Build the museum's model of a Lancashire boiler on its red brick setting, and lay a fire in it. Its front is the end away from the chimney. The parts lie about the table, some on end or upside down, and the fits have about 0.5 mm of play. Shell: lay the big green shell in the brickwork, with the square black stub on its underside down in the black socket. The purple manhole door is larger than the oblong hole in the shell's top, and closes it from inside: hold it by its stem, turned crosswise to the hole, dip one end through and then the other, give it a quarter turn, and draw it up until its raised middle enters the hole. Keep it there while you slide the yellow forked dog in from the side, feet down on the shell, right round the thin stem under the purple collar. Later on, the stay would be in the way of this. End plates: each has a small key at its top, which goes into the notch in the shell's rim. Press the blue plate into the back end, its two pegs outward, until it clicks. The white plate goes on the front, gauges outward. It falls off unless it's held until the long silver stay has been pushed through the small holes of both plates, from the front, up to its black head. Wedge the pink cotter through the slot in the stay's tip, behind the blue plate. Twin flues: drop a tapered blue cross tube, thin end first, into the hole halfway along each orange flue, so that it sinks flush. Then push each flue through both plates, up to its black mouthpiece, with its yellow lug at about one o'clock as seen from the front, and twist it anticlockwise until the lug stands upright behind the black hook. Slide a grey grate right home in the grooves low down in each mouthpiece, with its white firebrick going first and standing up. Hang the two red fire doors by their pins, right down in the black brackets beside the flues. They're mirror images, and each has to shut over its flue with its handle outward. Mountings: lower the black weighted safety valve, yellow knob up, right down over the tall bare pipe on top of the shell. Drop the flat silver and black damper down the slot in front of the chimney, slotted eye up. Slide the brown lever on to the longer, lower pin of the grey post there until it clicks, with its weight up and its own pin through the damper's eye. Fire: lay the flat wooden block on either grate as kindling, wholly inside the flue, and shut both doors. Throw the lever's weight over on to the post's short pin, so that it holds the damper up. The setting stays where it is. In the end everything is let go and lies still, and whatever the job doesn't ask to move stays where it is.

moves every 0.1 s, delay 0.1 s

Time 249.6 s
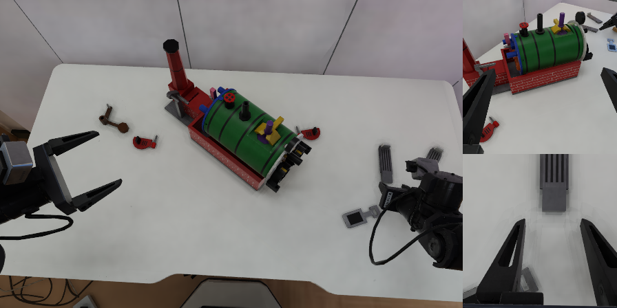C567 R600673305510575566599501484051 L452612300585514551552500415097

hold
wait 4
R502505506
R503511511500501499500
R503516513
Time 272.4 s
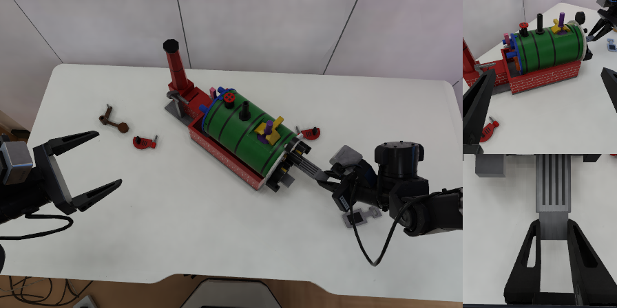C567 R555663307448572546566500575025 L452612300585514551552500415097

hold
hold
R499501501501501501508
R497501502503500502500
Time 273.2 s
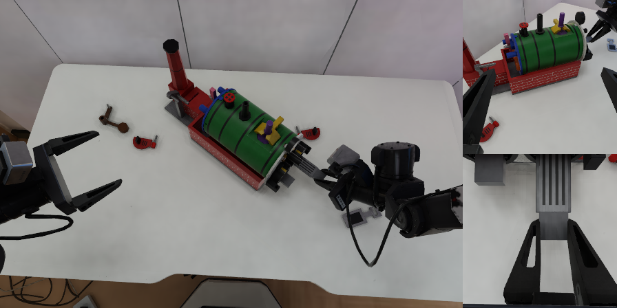C567 R553664308447570548567500574025 L452612300585514551552500415097

R493500506
R493500506
R496500504
R496500503
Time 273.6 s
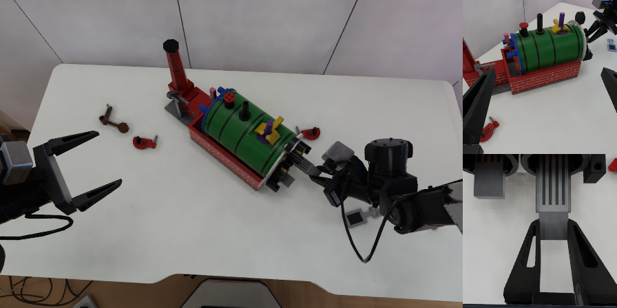C567 R551664310447570548567499575025 L452612300585514551552500415097

R495500504
R495500504
R495500505
R494500505
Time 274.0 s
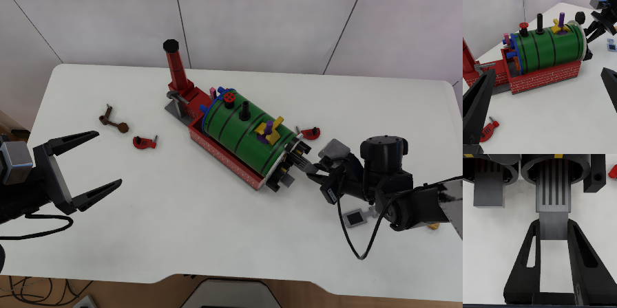C567 R549664312447570548567499575025 L452612300585514551552500415097

R494500504
R495500504
R495500505
R495500504
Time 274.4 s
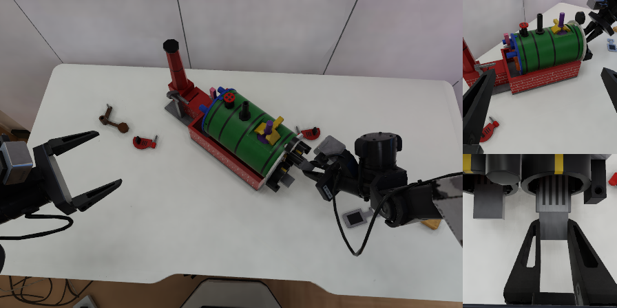C567 R547664314447570548567499575025 L452612300585514551552500415097

R495500504
R494500505
R494500505
R495500504
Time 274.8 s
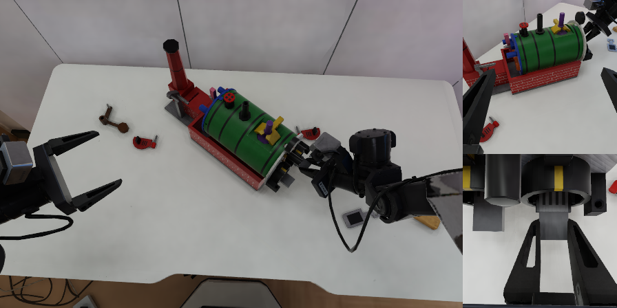C567 R545664315447570548567499575025 L452612300585514551552500415097

R495501504
R495501504
R497500503
R500500500
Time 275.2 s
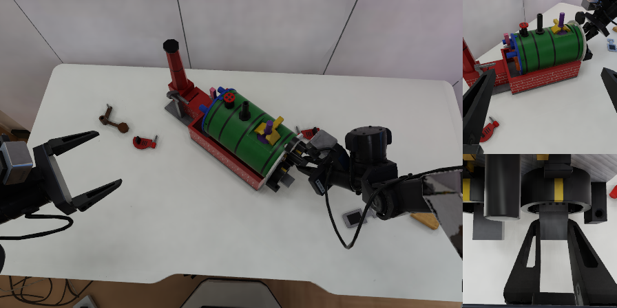C567 R544664316447570548567500574025 L452612300585514551552500415097

hold
hold
hold
R500500501500500500490
hold
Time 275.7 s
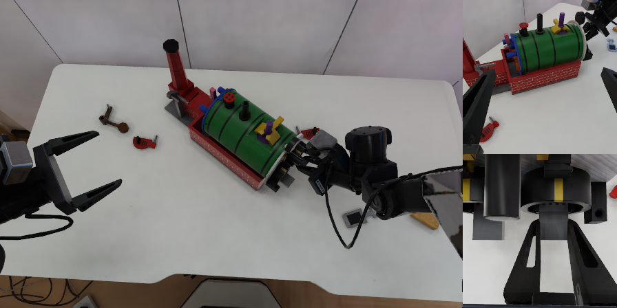C567 R544664316447570548567500574025 L452612300585514551552500415097

R500500500500500500514
R500500500500500500510
R500500500500500500505
hold
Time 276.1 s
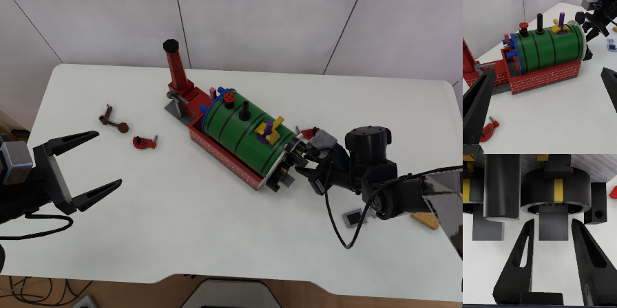C567 R544664317447570548567500574035 L452612300585514551552500415097

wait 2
R510492494499501498500
R519483487498501497500
R528483486495503492522
R535491489492506487522
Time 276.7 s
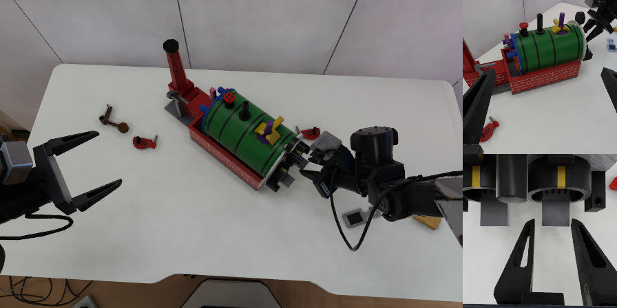C567 R548661313450574546567499574039 L452612300585514551552500415097

R534497492491506485512
R532499493490505486500
R530501493490504486500
R529502494490504485500
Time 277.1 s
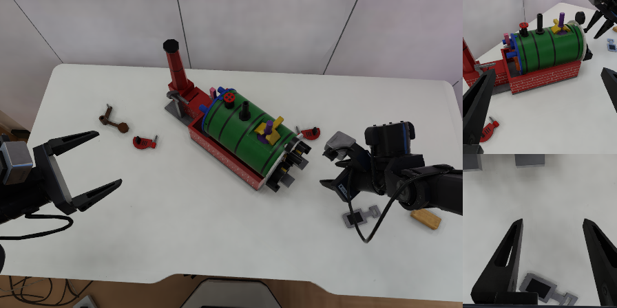C567 R561661308470588536572496569055 L452612300585514551552500415097

R528503494489503485500
R528504494489502486500
R529505494488501486500
R529505493488501485500
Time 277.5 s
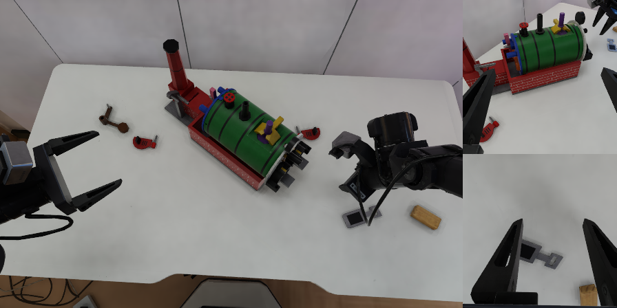C567 R570662306488596525573491568055 L452612300585514551552500415097

R529504494488500486500
R528504493487500487500
R529505493487500486500
R528505493486498487500
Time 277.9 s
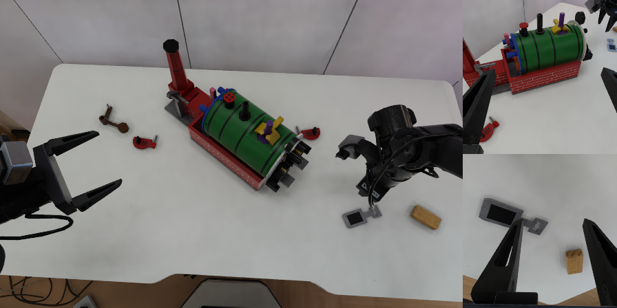C567 R581663302509599507571489569055 L452612300585514551552500415097

R527505493486498487500
R528505494486498487500
R528506493485497488500
R528506492485497489500
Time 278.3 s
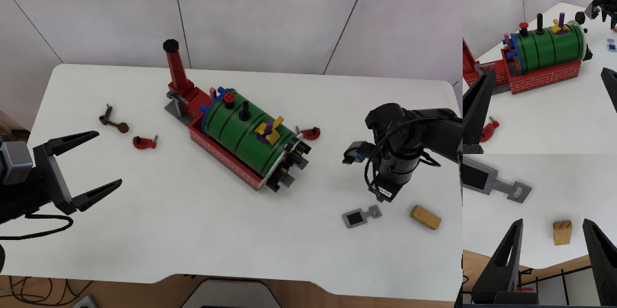C567 R594665299530594486566490575055 L452612300585514551552500415097

R527506492486497490500
R524506493488497491500
R519505494490498493500
R514506494493499496500
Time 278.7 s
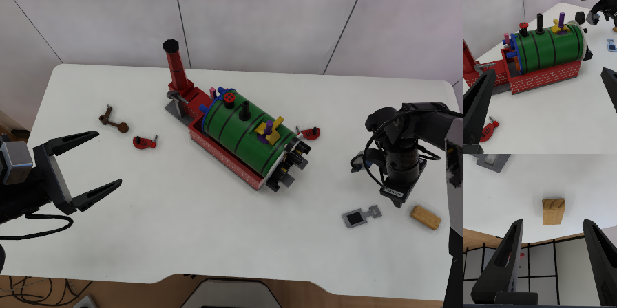C567 R603667296544585472561495579055 L452612300585514551552500415097

R512506495495499498500
R511506495496500498500
R509506496497500498500
R508505496
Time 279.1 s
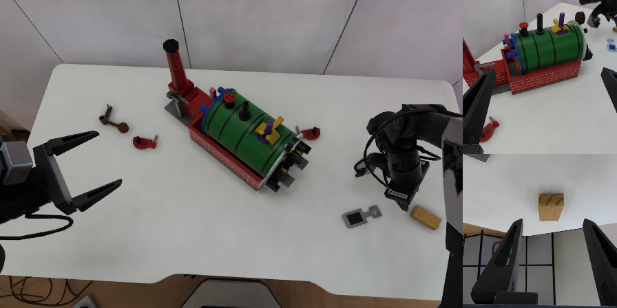C567 R607669295547582468560497580055 L452612300585514551552500415097

R507505496497500499500
R508504495497500499500
R507505495497499499500
R505502497
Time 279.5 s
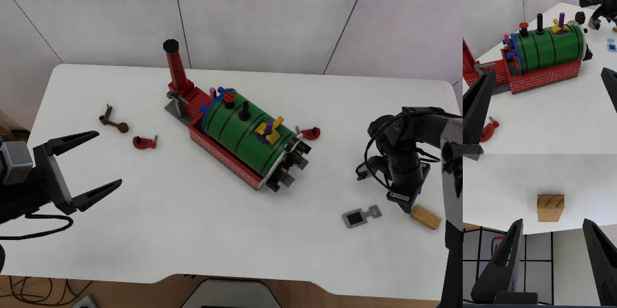C567 R609671293549580465559499581055 L452612300585514551552500415097

R503501498
R502501498
R502501498
R502501499
hold
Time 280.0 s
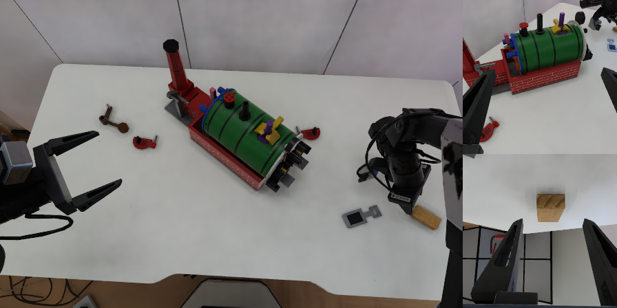C567 R610671293549580465559499581055 L452612300585514551552500415097

hold
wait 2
R504506496
R507511494
R507509493
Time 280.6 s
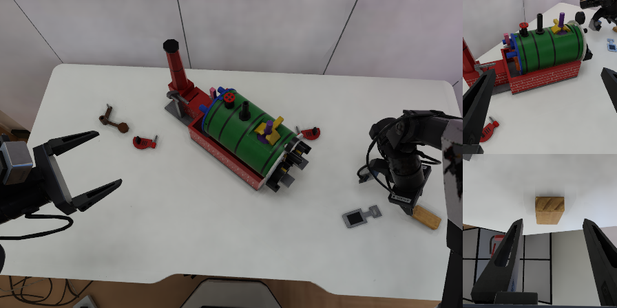C567 R611672293549580465558499581055 L452612300585514551552500415097

R506507495
R505508496
R504507496
R504506497
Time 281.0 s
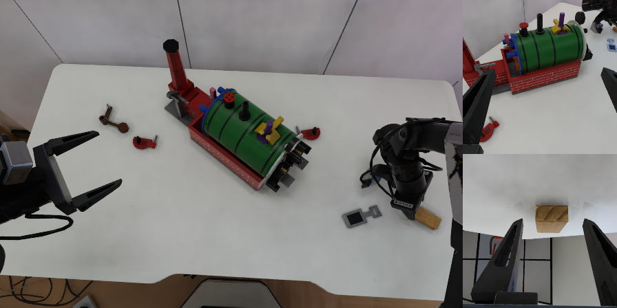C567 R613676290549579465559500581055 L452612300585514551552500415097

R502504498
R503505498
R503506497
R504507496
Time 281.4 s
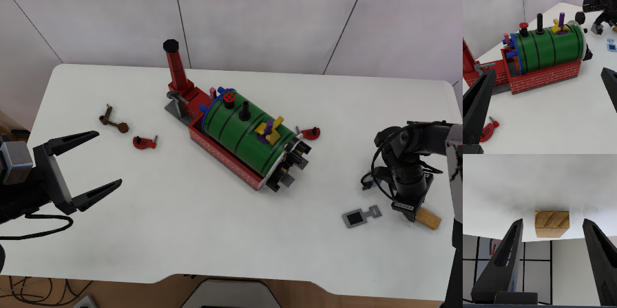C567 R615678290549580465559499581055 L452612300585514551552500415097

R502504497
R501501499
R500500500500501500460
R500500500500501500460
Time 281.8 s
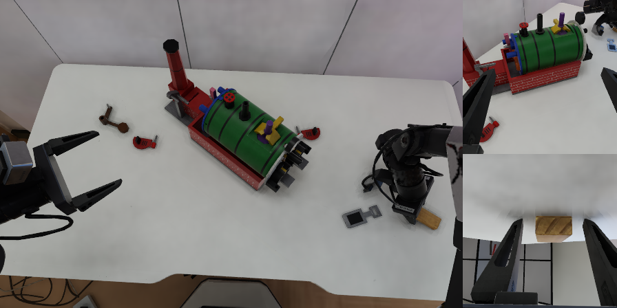C567 R615679289549579464559500581055 L452612300585514551552500415097

R500501500500501500460
R499500500500500500472
R499500500500500500472
R500500500500500500472
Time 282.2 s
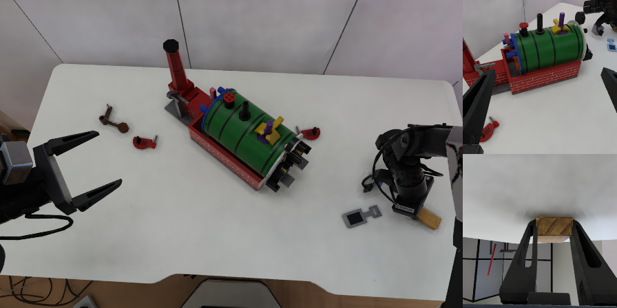C567 R615679289549579464559500581029 L452612300585514551552500415097

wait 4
R497490501503503500490
R495479502505506499490
R492478504510510499490
R490483506513513499490
R489488504513514499490
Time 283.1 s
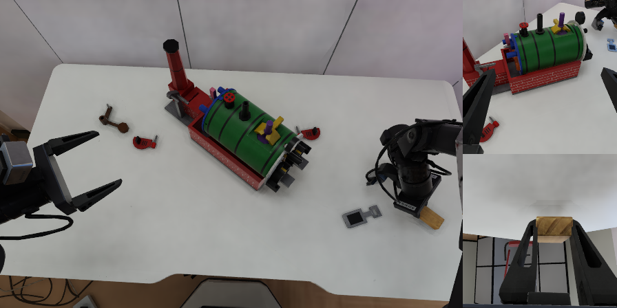C567 R614675289547581465567494574029 L452612300585514551552500415097

R488490504513514499490
R488491503512514499490
R488492504512514500490
R488492504512515500490
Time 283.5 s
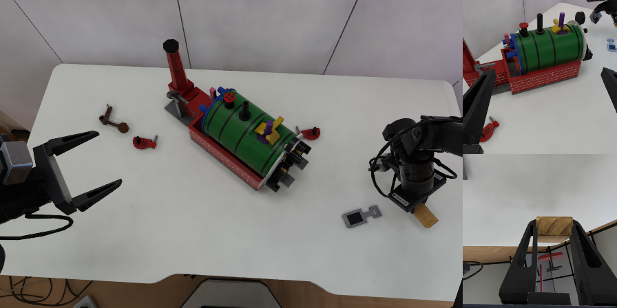C567 R610671290541587471582479553029 L452612300585514551552500415097

R489492504512515500490
R488492504512515501490
R488492503512515501490
R488492503511515501490
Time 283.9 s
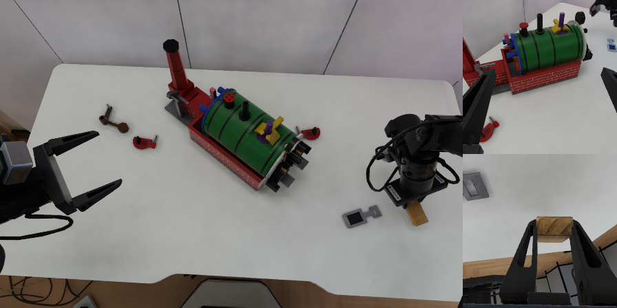C567 R606668292535590476591473531029 L452612300585514551552500415097

R488492503511516501490
R488493504511516502490
R488493504510515502490
R489492504510516502490
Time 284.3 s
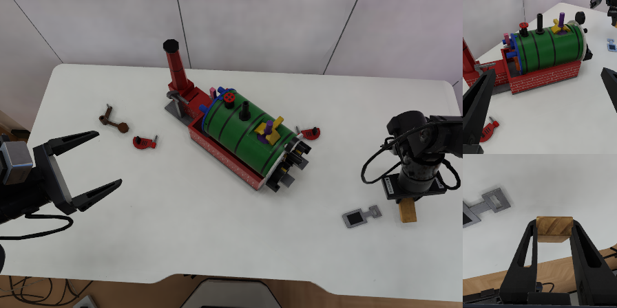C567 R601666293528594483596472500029 L452612300585514551552500415097

R488492504510516503490
R488492503509516503490
R488493503509516503490
R488493504509516504490
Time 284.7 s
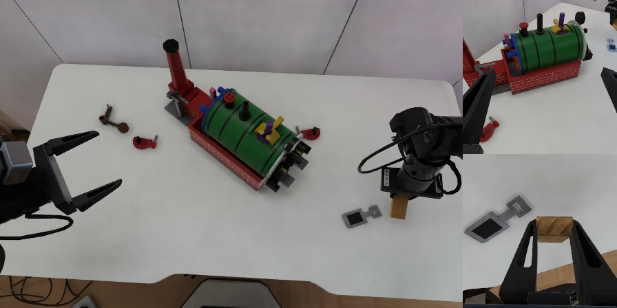C567 R597663295522597489594476476029 L452612300585514551552500415097

R488492503509516504490
R488492503508517504490
R487492503508517505490
R487493504508516505490
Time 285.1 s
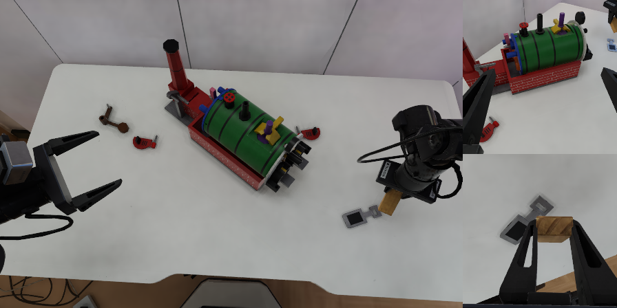C567 R592661296514599496584486447029 L452612300585514551552500415097

R488493503507516505490
R487493503507517506490
R487493503507517506490
R487493503506516506490
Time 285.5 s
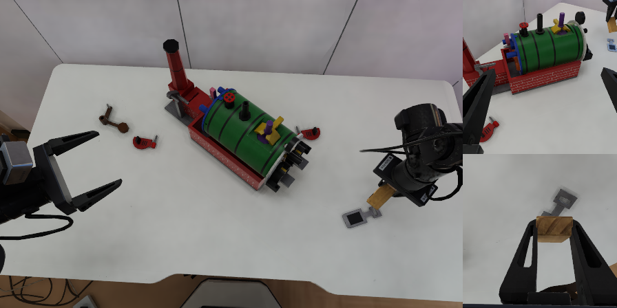C567 R588659298507600503570497429029 L452612300585514551552500415097

R487494503505516507490
R487494504505516507490
R487494504505516507490
R486494503505516508490
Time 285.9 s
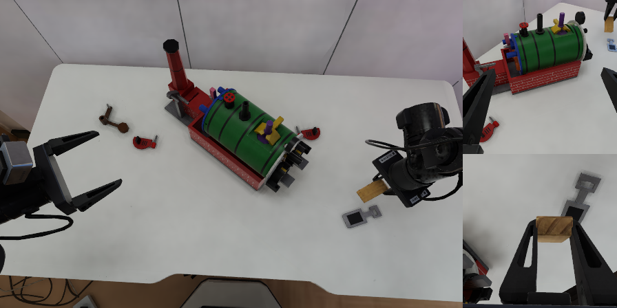C567 R584657299500600509549508413029 L452612300585514551552500415097

R486495503505517509490
R486495503504516509490
R486496503504516509490
R486496503503516509490
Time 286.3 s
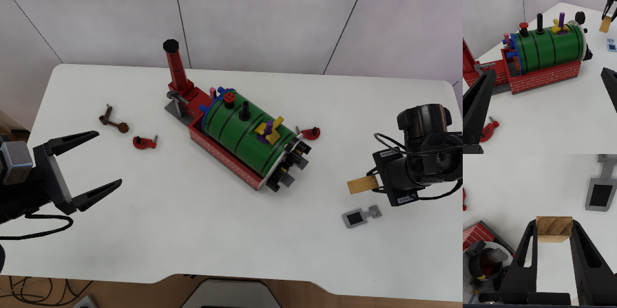C567 R578655302490598518521519404029 L452612300585514551552500415097

R486497502503515509490
R486497502503515510490
R485498502502515511490
R485499502501515511490
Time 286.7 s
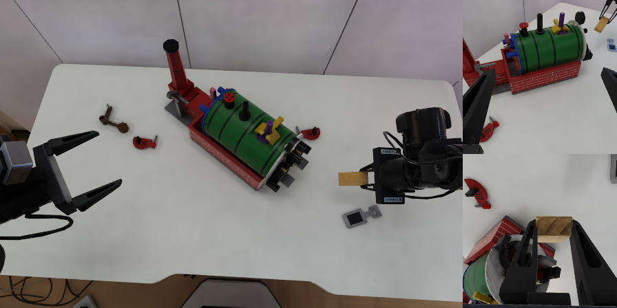C567 R574654303483595524497524403029 L452612300585514551552500415097

R484500502501515511490
R483502502501514512490
R483503502501514512490
R483506502500514512490
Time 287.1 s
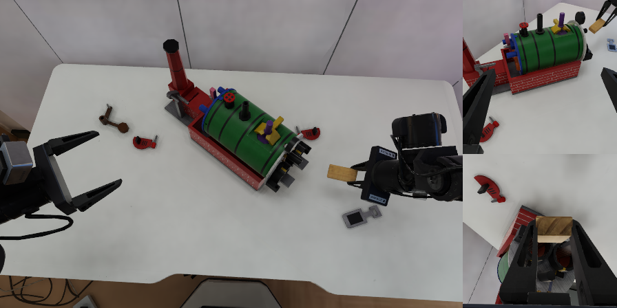C567 R567654305472591532468522408029 L452612300585514551552500415097

R481508502499513513490
R480511502498512514490
R481512501498512514490
R489509499499506507490
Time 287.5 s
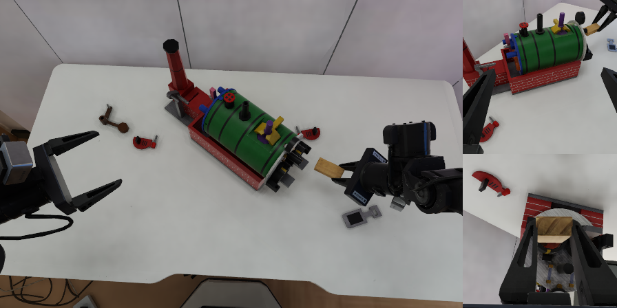C567 R561656307463585538448515416029 L452612300585514551552500415097

R490507499499504506490
R488505502498506508490
R487506501498505507490
R491505500499503505490
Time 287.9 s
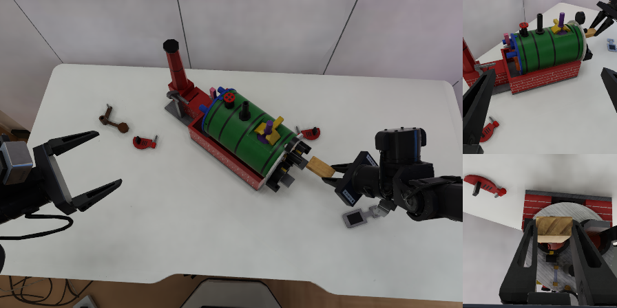C567 R556659308457580541437505423029 L452612300585514551552500415097

R492503501499501503490
R493502502
R492501504500501501490
R492500505
